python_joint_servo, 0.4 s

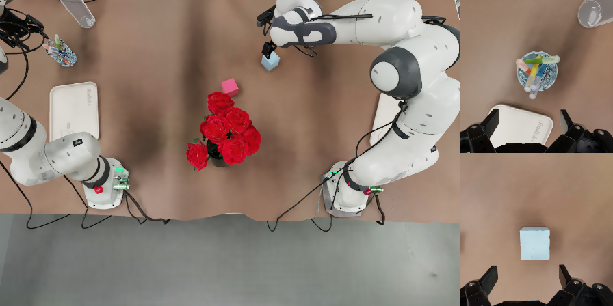R joints 19 25 12 -108 -6 132 -5, 542 -211 120, -2 0 -100, 63 -78 -1, 88. L joints 24 15 5 -111 -11 121 6, 524 797 193, 1 -16 -99, 51 -85 14, 89. Camera -158 -11 1122, 23 0 -97, 1 -100 0
right.servo_j([0.326, 0.435, 0.207, -1.887, -0.106, 2.301, -0.082])
right.gripper.move(0.088)
left.servo_j([0.427, 0.260, 0.094, -1.942, -0.197, 2.119, 0.103])
left.gripper.move(0.089)

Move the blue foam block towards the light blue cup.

right.servo_j([0.328, 0.447, 0.207, -1.867, -0.122, 2.302, -0.092])
left.servo_j([0.428, 0.263, 0.096, -1.936, -0.208, 2.121, 0.115])
